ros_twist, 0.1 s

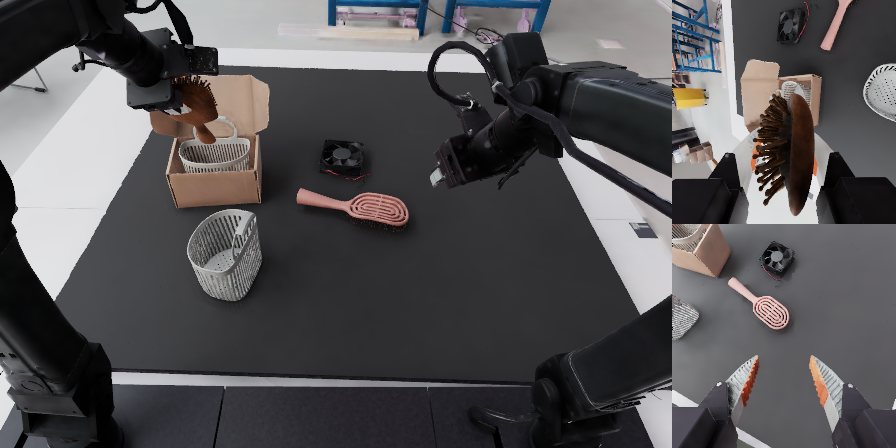R 336 -193 204, 50 23 -83, 41 -91 0, 57. L 424 225 286, 63 -20 -75, -78 -7 -63, 42. Camera -206 0 627, 71 -2 -70, -1 -100 2

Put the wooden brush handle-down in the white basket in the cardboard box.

right_twist: {linear: {x: -0.005, y: -0.008, z: -0.006}, angular: {x: -0.02, y: 0.03, z: -0.03}}
right_gripper: {position: 0.058}
left_twist: {linear: {x: 0.008, y: 0.000, z: -0.033}, angular: {x: -0.02, y: 0.01, z: 0.00}}
left_gripper: {position: 0.000}
